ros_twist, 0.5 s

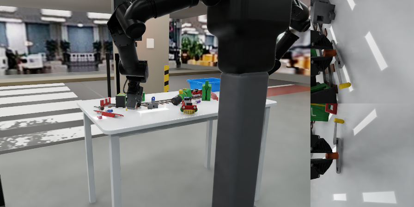R 317 -277 32, 26 65 -71, -95 32 -5, 13. L 465 312 27, 64 -33 -69, 54 84 10, 13. Camera -729 828 344, 86 -46 -23, -47 -88 0

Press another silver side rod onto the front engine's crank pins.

right_twist: {linear: {x: -0.006, y: 0.005, z: 0.063}, angular: {x: 0.03, y: 0.10, z: -0.12}}
right_gripper: {position: 0.000}
left_twist: {linear: {x: -0.016, y: 0.010, z: 0.086}, angular: {x: -0.15, y: 0.12, z: 0.07}}
left_gripper: {position: 0.000}
